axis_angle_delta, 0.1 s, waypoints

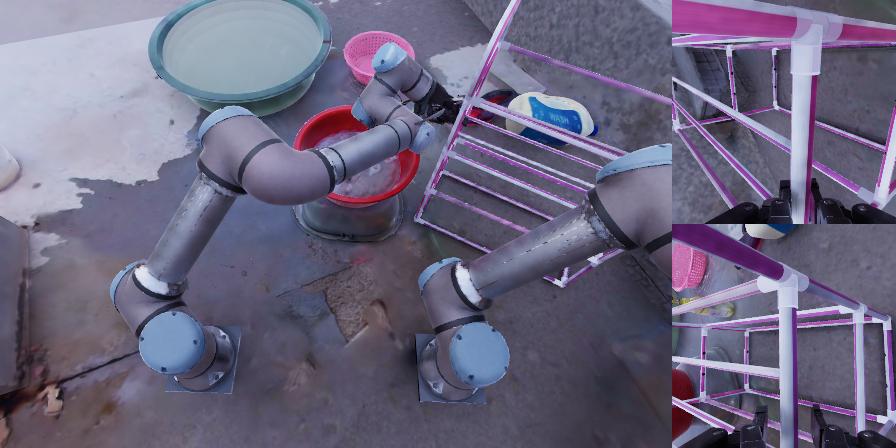R 388 -814 379, 32 57 -76, -37 -67 -65, 38. L 635 -357 372, -4 -79 -61, 29 58 -76, 17. Camera -123 -11 1128, 48 0 -88, 3 -100 2

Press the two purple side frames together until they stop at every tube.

right position: 0.1 0.1 -0.4; rotation: 0.10 0.09 -0.99 0.2; gripper: 3.8
left position: 0.0 0.0 0.0; rotation: 0.59 0.60 0.54 0.6; gripper: 0.0
